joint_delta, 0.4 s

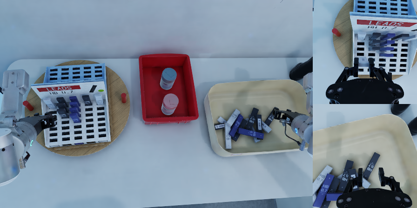R joints 54 46 -54 -93 115 40 -74, 560 -287 114, 55 -19 -81, -19 -98 10, 31. L joints -64 71 55 -93 -118 58 42, 520 429 193, 55 3 -83, 10 -99 4, 19. Camera 300 203 868, 35 -10 -93, -3 -99 10

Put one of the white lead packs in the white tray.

R567466463630629499476501 L469431509585534546499488
